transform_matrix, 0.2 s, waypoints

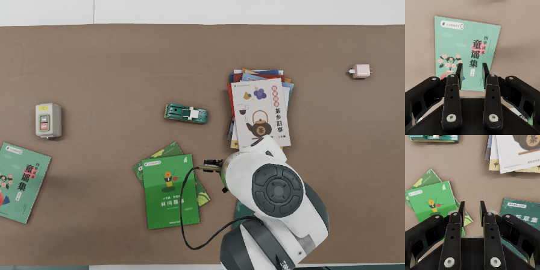R 451 -49 173, 11 12 -99, -12 -98 -13, 26. L 461 598 165, -9 -6 -99, -17 -98 8, 31. Camera 455 11 861, 11 0 -99, -1 -100 0
right matrix: 0.987 -0.117 0.105 0.451 -0.130 -0.984 0.121 -0.049 0.089 -0.133 -0.987 0.173; gripper: 0.026
left matrix: 0.981 -0.173 -0.086 0.461 -0.179 -0.982 -0.063 0.598 -0.074 0.077 -0.994 0.165; gripper: 0.031

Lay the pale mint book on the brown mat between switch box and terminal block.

right matrix: 0.980 -0.136 0.142 0.447 -0.153 -0.981 0.118 -0.009 0.124 -0.137 -0.983 0.156
left matrix: 0.981 -0.181 -0.069 0.457 -0.187 -0.979 -0.077 0.609 -0.053 0.088 -0.995 0.148; gripper: 0.032
